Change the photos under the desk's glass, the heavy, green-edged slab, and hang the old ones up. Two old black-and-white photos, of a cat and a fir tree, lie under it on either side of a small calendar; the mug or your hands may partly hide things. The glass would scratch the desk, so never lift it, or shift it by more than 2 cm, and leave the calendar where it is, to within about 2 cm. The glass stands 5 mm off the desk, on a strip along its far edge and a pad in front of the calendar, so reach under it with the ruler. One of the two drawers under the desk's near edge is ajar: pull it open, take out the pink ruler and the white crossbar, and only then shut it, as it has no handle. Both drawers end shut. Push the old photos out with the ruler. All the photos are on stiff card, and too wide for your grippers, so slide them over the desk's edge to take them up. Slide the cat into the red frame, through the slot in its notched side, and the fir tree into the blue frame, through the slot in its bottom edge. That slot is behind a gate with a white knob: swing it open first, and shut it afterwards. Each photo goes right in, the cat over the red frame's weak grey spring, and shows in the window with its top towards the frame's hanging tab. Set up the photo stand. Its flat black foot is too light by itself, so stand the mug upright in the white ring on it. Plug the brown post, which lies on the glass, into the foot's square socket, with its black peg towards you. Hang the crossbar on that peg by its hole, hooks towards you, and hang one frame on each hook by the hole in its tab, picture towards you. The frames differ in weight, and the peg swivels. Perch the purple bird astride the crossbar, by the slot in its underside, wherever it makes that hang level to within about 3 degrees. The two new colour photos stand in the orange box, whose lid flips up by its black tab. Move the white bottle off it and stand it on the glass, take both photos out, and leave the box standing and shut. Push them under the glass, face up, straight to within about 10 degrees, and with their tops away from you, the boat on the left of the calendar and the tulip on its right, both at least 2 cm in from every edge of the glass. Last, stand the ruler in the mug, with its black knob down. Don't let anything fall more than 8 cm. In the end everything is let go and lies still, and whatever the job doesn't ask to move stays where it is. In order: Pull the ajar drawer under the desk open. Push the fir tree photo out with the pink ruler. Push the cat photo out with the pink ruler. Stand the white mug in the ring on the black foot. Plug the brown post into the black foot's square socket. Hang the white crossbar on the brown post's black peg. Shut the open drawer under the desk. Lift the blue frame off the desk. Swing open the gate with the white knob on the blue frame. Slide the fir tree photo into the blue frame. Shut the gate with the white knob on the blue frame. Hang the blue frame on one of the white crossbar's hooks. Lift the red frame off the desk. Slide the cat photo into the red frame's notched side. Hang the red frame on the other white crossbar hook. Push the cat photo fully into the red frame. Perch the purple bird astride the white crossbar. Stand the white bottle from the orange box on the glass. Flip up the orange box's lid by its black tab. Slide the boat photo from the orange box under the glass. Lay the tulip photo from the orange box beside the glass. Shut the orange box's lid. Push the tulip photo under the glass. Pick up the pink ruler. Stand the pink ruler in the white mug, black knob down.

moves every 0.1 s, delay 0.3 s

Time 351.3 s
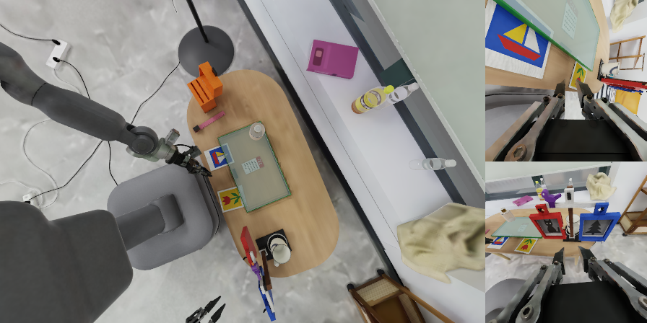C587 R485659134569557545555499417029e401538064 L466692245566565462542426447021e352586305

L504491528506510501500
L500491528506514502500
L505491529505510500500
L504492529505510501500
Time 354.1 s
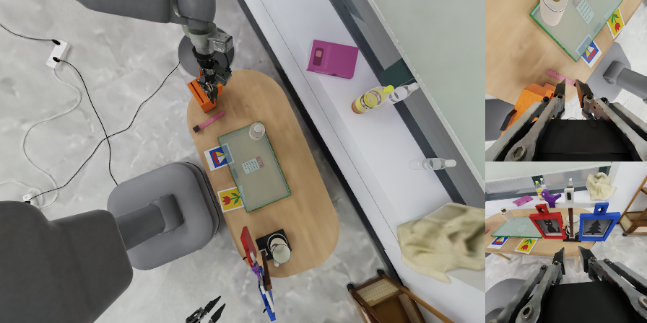C587 R485659134569557545555499417029e401538064 L470666319499592460454464419021e393556329

L500491532506514502500
L503491525504510500500
L503492525504509500500
L500491532506513502500e519485499
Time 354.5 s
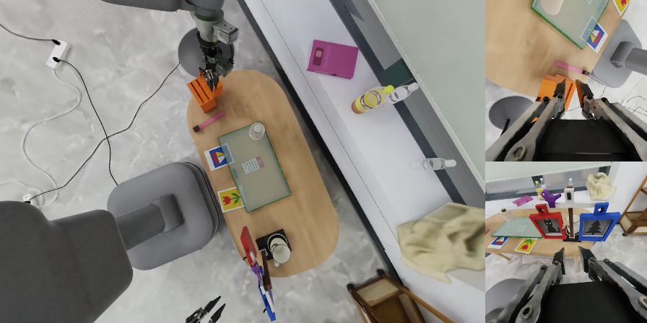C587 R485659134569557545555499417029e401538064 L470662330490594468440469426021e400553329

L503491524505510501500e518485499
L501492524505509501500
L498494525504510502500
L501493522504510501500
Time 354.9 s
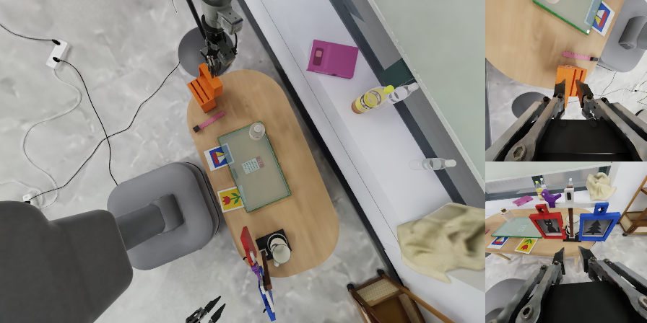C587 R485659134569557545555499417029e401538064 L472658340485596476429473435021e407550329

L501495516503506501500
L499503508502503501500e509494498
L500510505e509496498
L497511505501502501500
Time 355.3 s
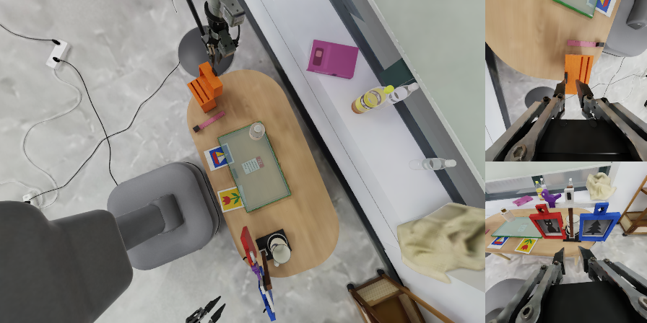C587 R485659134569557545555499417029e401538064 L472655349481597484421475444021e411547328

L498509505
L497509503
L498509502500501500500
L498509502500502500500e507498498
